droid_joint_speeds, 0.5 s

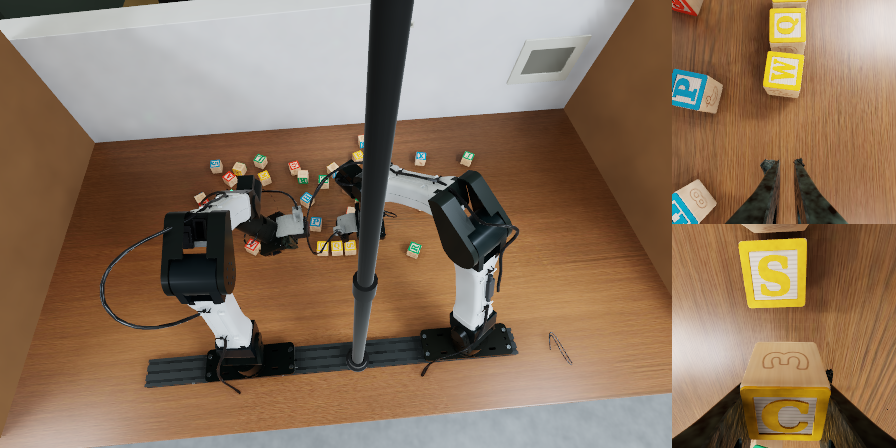R joints 34 109 74 -55 0 -55, 283 -56 66, 0 0 -100, 100 -3 0, 30. L joints -4 98 53 -42 32 86, 280 141 60, 1 -53 -85, -100 -1 -1, 9. Camera -172 47 920, 51 -2 -86, -8 -100 -2

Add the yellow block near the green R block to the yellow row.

[0.00, 0.01, 0.01, -0.01, -0.02, -0.01, 0.88, 0.00, 0.00, 0.00, 0.00, 0.00, 0.00, 0.91]
